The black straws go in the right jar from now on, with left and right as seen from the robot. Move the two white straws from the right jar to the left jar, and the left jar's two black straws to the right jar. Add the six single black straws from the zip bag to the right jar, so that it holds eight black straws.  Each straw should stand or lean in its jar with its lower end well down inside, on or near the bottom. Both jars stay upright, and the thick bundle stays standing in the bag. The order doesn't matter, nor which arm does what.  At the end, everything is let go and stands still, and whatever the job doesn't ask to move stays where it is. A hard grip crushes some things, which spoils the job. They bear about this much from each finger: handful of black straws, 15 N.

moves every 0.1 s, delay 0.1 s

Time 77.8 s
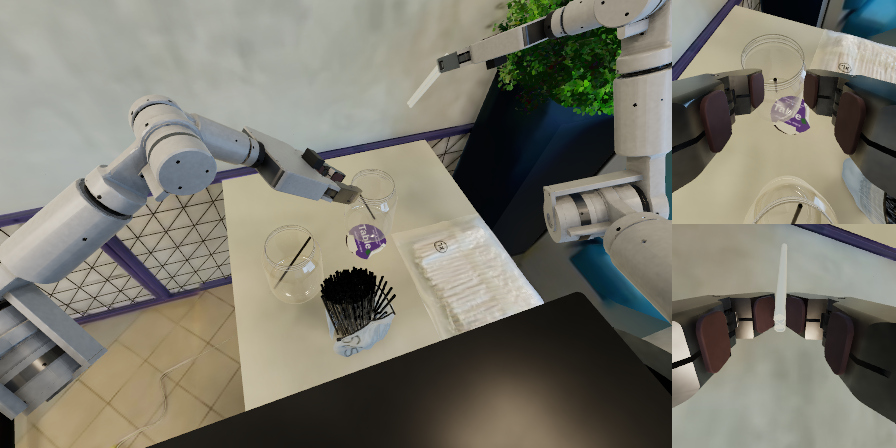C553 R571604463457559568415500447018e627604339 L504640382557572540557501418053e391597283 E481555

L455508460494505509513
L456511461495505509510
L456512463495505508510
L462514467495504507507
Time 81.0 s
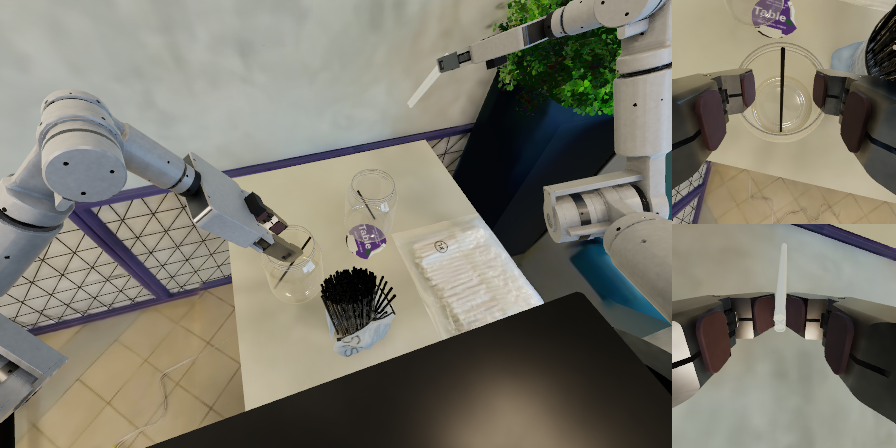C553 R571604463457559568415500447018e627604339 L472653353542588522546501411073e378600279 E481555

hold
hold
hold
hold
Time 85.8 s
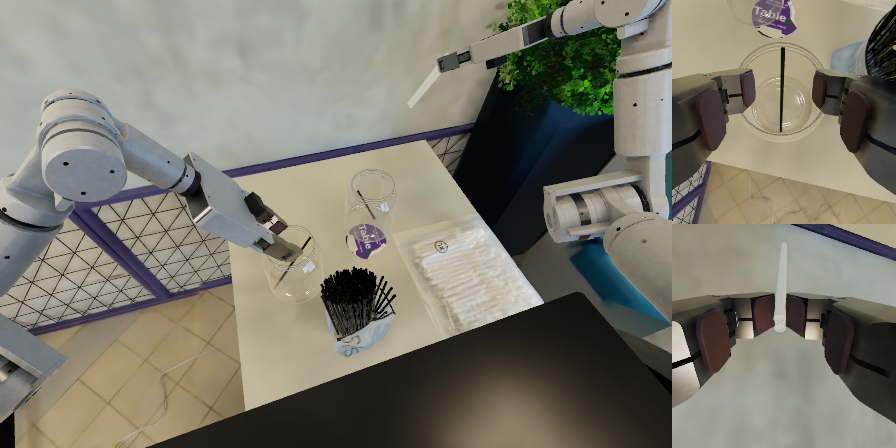C553 R571604463457559568415500447018e627604339 L472653353542588522546501411071e378600279 E481555

L500499500500500500506
hold
hold
hold
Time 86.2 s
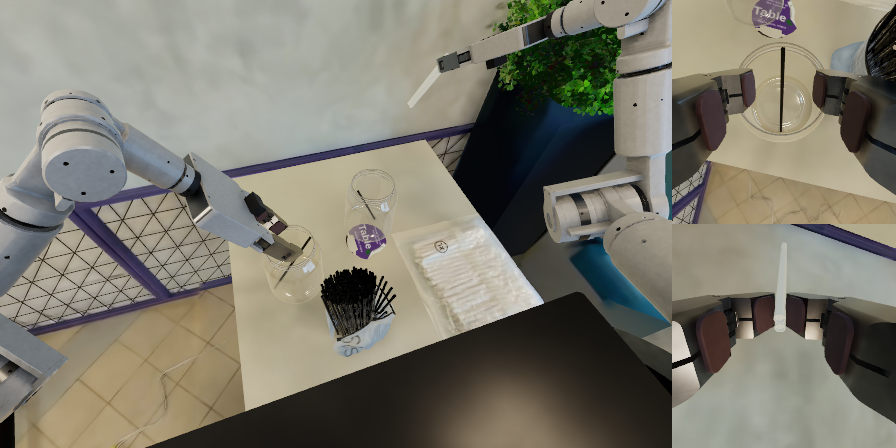C553 R571604463457559568415500447018e627604339 L472653353542588522546501411072e378600279 E481555

hold
hold
hold
hold
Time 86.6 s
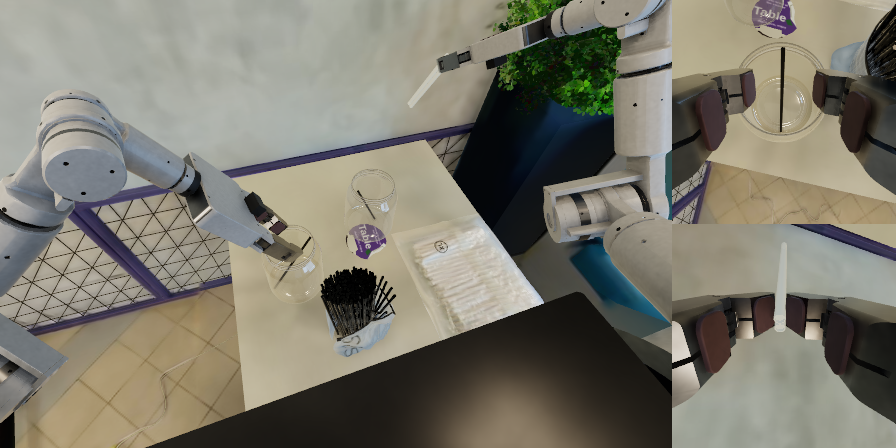C553 R571604463457559568415500447018e627604339 L472653353542588522546501411074e378600279 E481555

hold
hold
hold
hold
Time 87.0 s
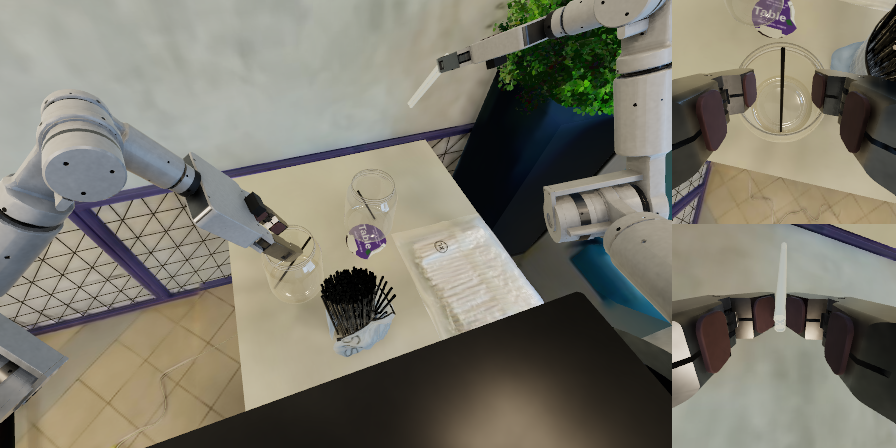C553 R571604463457559568415500447018e627604339 L472653353542588522546501411072e378600279 E481555

hold
L500500500500500500505
hold
L500500500500500500506
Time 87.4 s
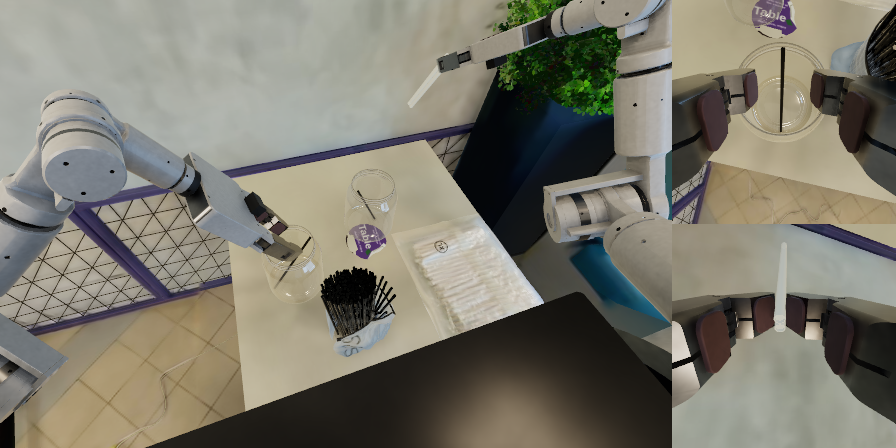C553 R571604463457559568415500447018e627604339 L472653353542588522546501411071e378600279 E481555

hold
L500500500500500500507
hold
L500499500500500500506
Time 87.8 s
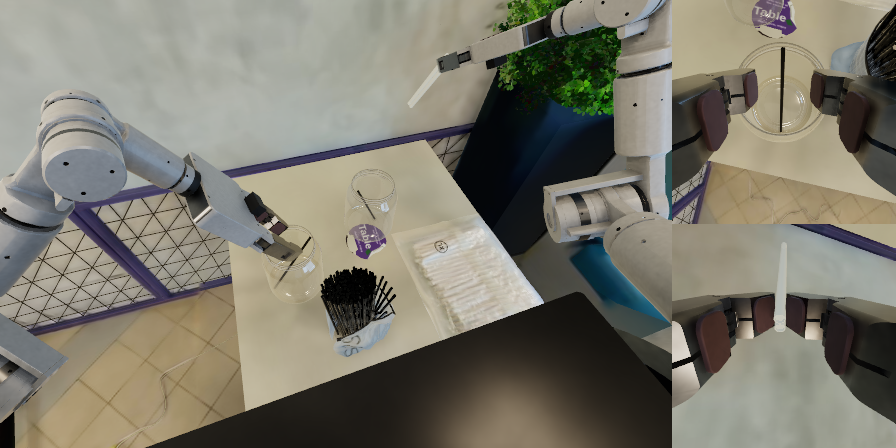C553 R571604463457559568415500447018e627604339 L472653353542588522546501411072e378600279 E481555

hold
L500500500500500500505
hold
L500501501
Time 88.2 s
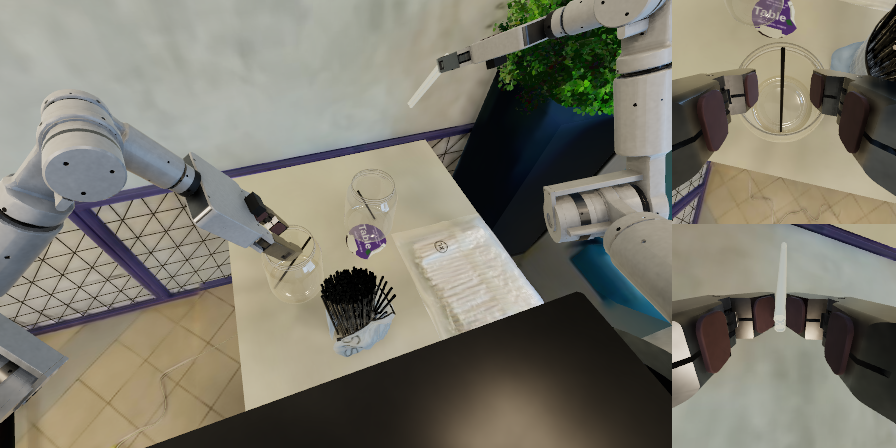C553 R571604463457559568415500447018e627604339 L472653353542588522546501411071e378600279 E481555

L501502501
L503506502500500500490
L504509503500500500484
L505512503499500500496
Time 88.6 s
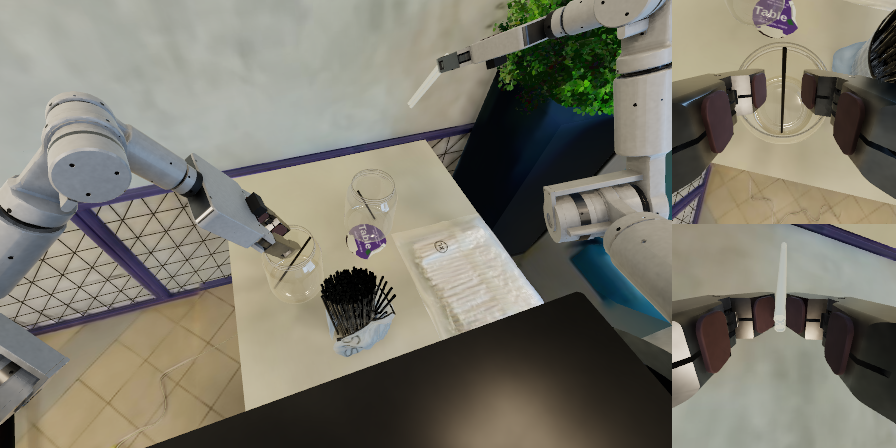C553 R571604463457559568415500447018e627604339 L472655354542588522546501411054e379601279 E481555

L506514504499500500489e512508499
L507514504500500500496e513509498
L509513503
L507511502
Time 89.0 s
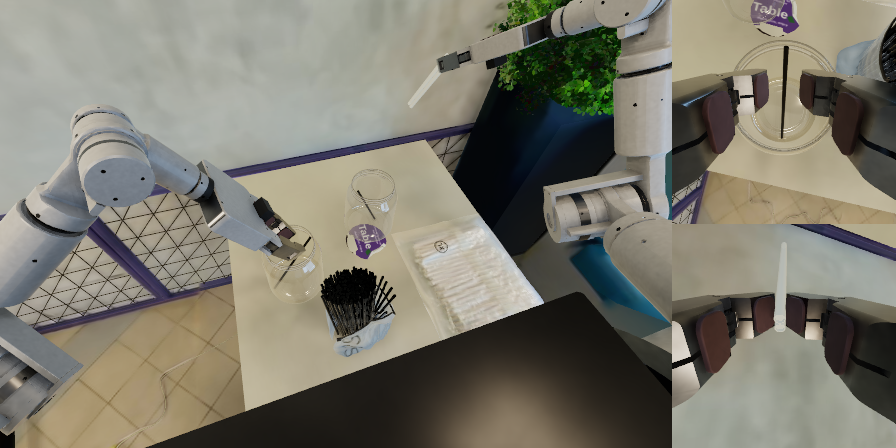C553 R571604463457559568415500447018e627604339 L475660356542588522546500411043e382603278 E481555

L506509502
L504507502
L503506501
L502506501
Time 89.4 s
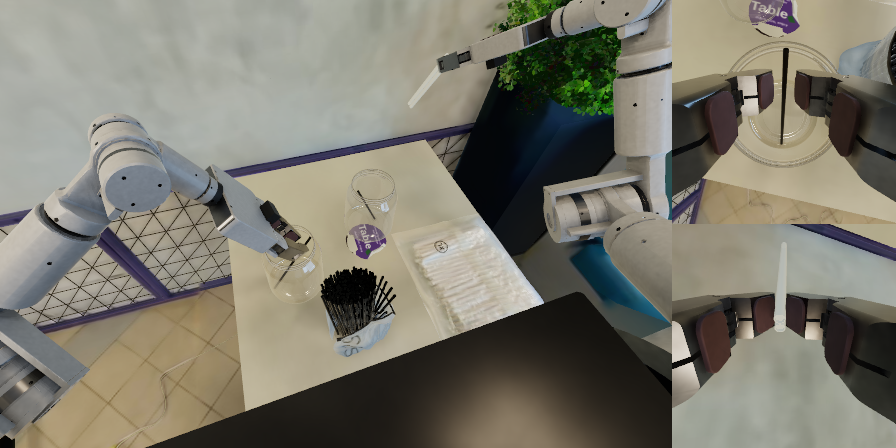C553 R571604463457559568415500447018e627604339 L477664357542588522546500411039e384605277 E481555

L501506500500500500493e507504499
L501506500500500501492e507505498
L501506500499500500511
L501505500500500500494
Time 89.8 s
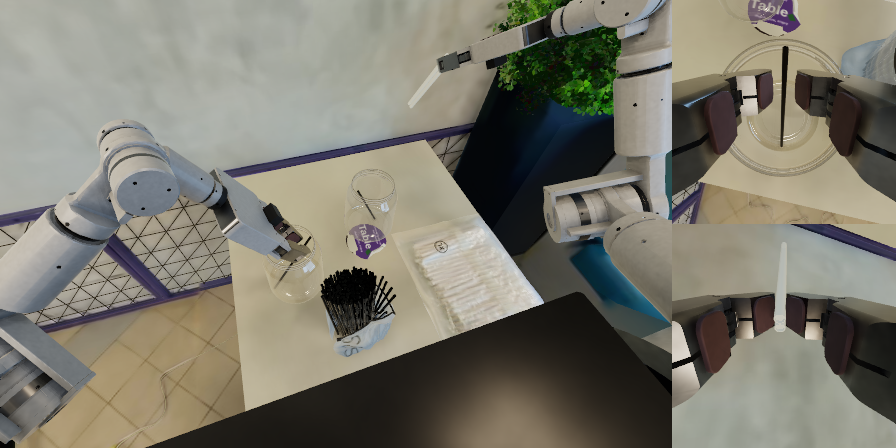C553 R571604463457559568415500447018e627604339 L478666357541588522546501411030e386606277 E481555

L500504499
L500503499500500500507
L499502500
L500501500500500500505
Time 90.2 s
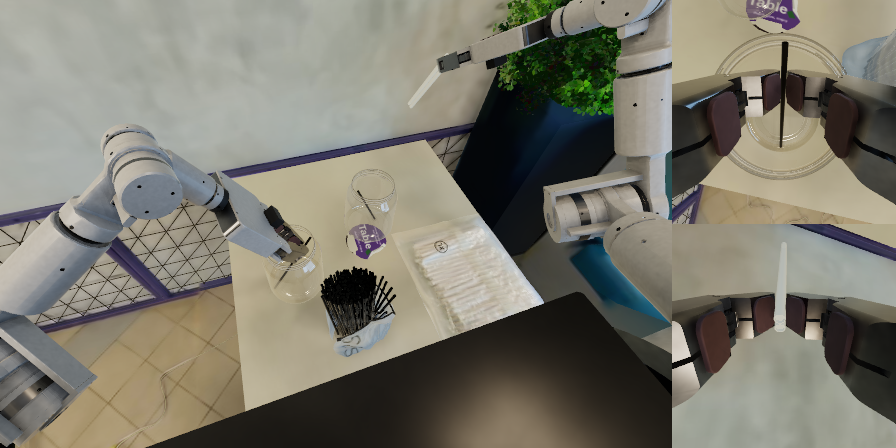C553 R571604463457559568415500447018e627604339 L478668357541588522546501411023e386607276 E481555

hold
hold
L499500500500500500505
hold
